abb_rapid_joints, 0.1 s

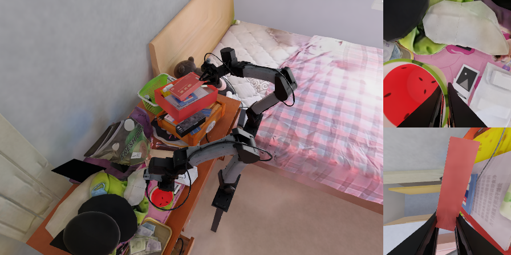R joints -17 64 46 -4 -70 70, 310 -151 285, 58 81 -13, -8 -9 -99, 27. L joints 31 78 55 -43 -1 7, 266 385 114, 34 23 -91, 43 -90 -7, 9. Camera -33 707 1128, 25 -54 -80, -91 -42 0
T_ROB_R: MoveAbsJ [-17.4,63.7,45.7,-4.3,-70.3,69.6], vmax, fine, tool0;
T_ROB_R: g_MoveTo 26.9;
T_ROB_L: MoveAbsJ [30.8,78.3,55.4,-43.2,-1.3,6.7], vmax, fine, tool0;
T_ROB_L: g_MoveTo 8.9;

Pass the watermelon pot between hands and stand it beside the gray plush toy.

T_ROB_R: MoveAbsJ [-16.1,63.4,42.7,-1.9,-70.3,71.0], vmax, fine, tool0;
T_ROB_R: g_MoveTo 16.1;
T_ROB_L: g_MoveTo 0.0;
